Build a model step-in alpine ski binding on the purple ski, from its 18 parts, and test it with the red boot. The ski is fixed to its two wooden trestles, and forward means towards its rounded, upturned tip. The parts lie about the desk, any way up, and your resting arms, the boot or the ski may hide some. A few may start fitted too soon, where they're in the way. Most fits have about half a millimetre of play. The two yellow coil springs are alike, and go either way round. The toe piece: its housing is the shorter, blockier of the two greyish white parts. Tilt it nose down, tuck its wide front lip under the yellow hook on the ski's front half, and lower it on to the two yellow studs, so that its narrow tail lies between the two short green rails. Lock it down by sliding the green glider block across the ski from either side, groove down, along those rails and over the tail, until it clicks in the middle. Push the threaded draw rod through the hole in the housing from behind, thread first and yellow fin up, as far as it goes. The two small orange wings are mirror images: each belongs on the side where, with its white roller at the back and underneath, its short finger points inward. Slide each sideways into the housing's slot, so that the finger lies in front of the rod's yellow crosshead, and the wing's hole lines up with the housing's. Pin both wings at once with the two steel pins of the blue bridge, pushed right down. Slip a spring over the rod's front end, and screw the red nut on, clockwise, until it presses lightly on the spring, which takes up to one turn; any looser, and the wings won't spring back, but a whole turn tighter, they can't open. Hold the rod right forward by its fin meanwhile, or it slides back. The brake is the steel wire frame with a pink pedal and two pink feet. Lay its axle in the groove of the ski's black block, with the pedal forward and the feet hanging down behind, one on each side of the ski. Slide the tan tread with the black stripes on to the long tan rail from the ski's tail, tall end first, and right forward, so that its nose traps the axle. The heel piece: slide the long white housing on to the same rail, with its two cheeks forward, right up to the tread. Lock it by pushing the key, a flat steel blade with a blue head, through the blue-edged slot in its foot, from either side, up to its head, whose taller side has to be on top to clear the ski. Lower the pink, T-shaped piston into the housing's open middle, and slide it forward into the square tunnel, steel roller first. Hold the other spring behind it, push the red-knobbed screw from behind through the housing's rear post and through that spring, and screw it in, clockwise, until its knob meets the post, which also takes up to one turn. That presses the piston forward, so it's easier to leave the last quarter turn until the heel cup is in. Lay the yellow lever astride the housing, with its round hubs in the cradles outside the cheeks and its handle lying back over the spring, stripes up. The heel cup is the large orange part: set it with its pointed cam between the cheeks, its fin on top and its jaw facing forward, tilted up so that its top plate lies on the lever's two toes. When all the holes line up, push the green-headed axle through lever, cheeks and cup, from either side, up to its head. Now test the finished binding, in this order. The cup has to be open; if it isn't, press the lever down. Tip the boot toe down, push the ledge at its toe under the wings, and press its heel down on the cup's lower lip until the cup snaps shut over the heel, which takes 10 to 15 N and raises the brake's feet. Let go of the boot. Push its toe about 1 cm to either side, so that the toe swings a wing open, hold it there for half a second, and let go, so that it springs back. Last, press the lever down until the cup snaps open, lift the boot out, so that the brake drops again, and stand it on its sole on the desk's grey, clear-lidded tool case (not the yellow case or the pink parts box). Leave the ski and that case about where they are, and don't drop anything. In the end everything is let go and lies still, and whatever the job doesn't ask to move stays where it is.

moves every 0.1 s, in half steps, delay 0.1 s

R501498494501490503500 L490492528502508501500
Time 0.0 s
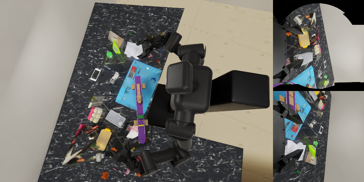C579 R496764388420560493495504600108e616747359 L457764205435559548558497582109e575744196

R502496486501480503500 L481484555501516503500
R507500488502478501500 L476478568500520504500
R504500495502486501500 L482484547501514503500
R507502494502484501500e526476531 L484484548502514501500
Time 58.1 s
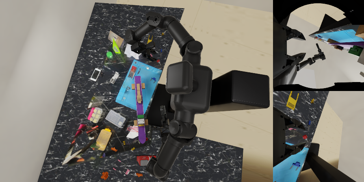C579 R547789389570571504506500400060e544699407 L556783275487496599462408491062e533715173

R521506568506478502500
R512504538496488498500e435428470
R503500514491494496500e421426462
R497494549494484498500e430426466
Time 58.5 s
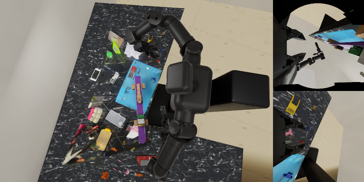C579 R552792395569572510515500401060e543695406 L556783275487496599462408491062e533715173

R503492586501476498500e458436480
R509494602503470499500e484452496
R507494575502476501500e496468500
R511500557500480500500
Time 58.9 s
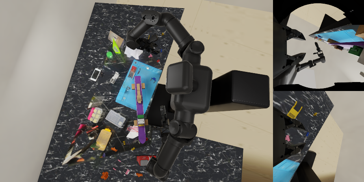C579 R553792409567571521530500405060e539688405 L556783275487496599462408491062e533715173

R516504564500478500500
R523506564498478499500
R517504538498486499500e505478504
R517506538498486499500e496470498
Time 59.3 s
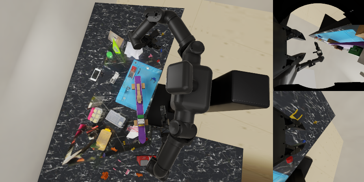C579 R557793421563572529542500409060e542686408 L556783275487496599462408491062e533715173

R514504565502478501500
R522506570501478498500
R517506542498486499500e498478499
R516506544500486500500e493476495
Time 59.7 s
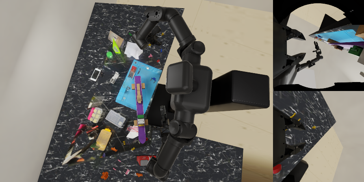C579 R559795432559572537554499416060e544682409 L556783275487496599462408491062e533715173

R514506565503478499500
R522508566501478498500
R519508543500486500500
R517506536500490500500
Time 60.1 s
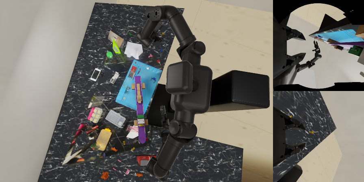C579 R562796444553571546566500425060e544679409 L556783275487496599462408491062e533715173

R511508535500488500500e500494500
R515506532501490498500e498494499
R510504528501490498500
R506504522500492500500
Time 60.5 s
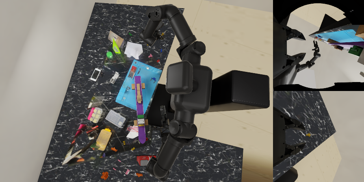C579 R563798451549571551572501430060e545678410 L556783275487496599462408491062e533715173

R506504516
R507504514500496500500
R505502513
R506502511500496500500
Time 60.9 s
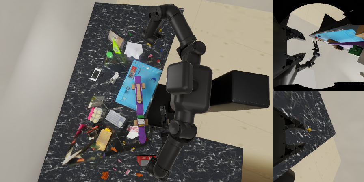C579 R565799454547571552574501432060e546678410 L556783275487496599462408491062e533715173

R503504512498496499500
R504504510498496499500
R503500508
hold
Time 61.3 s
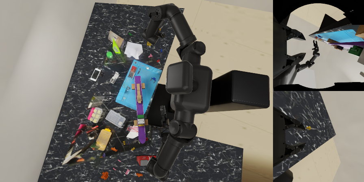C579 R565799456546571553575500434060e547678410 L556783275487496599462408491062e533715173

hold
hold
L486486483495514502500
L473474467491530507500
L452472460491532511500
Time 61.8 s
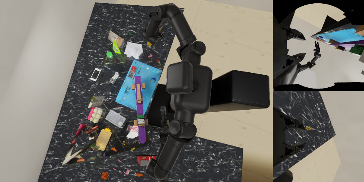C579 R565799456546571553575500434060e547678410 L555781272499499600462408499062e533709170

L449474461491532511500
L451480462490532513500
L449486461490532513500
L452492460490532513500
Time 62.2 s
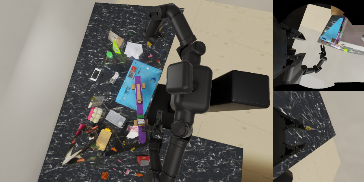C579 R565799456546571553575500434060e547678410 L548777263524507597469406514062e534697166

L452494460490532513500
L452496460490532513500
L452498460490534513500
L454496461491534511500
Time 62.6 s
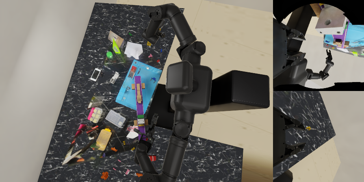C579 R565799456546571553575500434060e547678410 L541776254546516587481406528062e530694167

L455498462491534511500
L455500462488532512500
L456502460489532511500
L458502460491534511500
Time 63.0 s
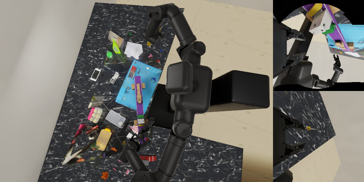C579 R565799456546571553575500434060e547678410 L533776245565526571495408538062e520693172

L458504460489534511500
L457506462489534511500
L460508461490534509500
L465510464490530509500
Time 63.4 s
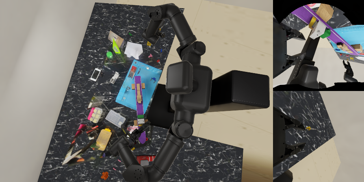C579 R565799456546571553575500434060e547678410 L525778237579535550512411544062e511691178

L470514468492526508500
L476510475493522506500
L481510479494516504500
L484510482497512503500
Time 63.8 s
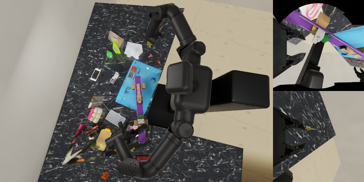C579 R565799456546571553575500434060e547678410 L520780231584541535523414545062e504690184

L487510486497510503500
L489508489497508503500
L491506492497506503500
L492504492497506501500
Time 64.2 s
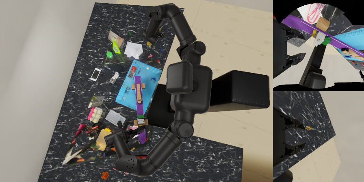C579 R565799456546571553575500434060e547678410 L518782228585543529527415545062e502690187

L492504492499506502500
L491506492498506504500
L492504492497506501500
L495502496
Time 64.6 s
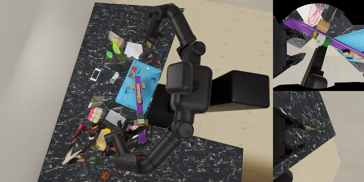C579 R565799456546571553575500434060e547678410 L517783227586544524530416545062e501690188

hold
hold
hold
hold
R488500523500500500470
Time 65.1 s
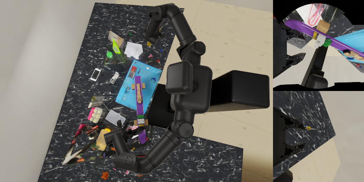C579 R565799456546571553575500434060e547678410 L517783227586544524530416545062e500690189

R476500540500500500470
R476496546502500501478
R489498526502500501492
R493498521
